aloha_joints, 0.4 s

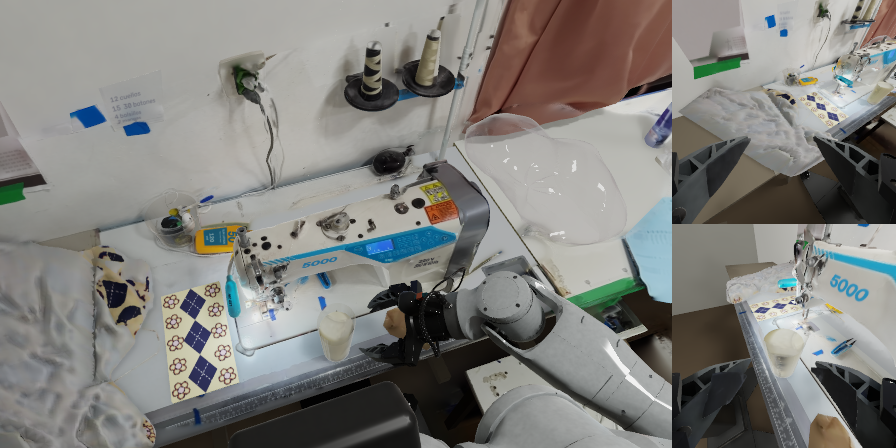R joints -132 -33 110 -131 33 22 41, 300 -152 131, 38 73 -57, 89 -46 0, 79. L joints 142 -44 -169 -99 -29 28 -82, 260 509 268, 71 -40 -59, -50 -86 -2, 79. Camera -2 9 892, 57 -18 -80, -31 -95 0
[2.477, -0.763, -2.947, -1.730, -0.500, 0.489, -1.432, 1.00, -2.303, -0.568, 1.916, -2.283, 0.567, 0.385, 0.714, 1.00]

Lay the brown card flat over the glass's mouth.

[2.477, -0.763, -2.947, -1.730, -0.500, 0.489, -1.432, 1.00, -2.395, -0.607, 2.057, -2.302, 0.570, 0.380, 0.786, 1.00]
